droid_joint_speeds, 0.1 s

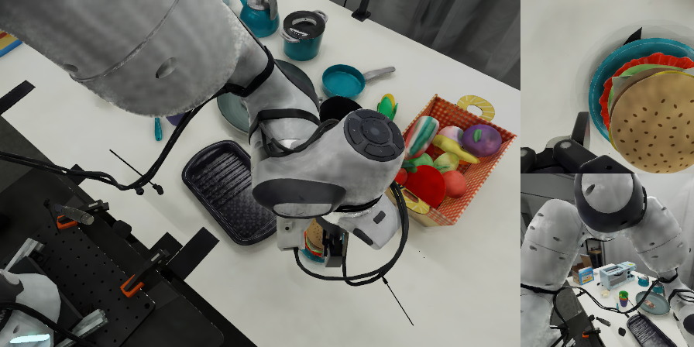R joints -15 31 -19 -122 19 151 2, 460 -327 50, -2 -1 -100, 77 64 -2, 88. Camera 233 -360 691, 35 30 -89, 64 -77 -1

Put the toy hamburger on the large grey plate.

[-0.02, 0.05, 0.03, 0.02, 0.02, 0.03, -0.02, 0.00]
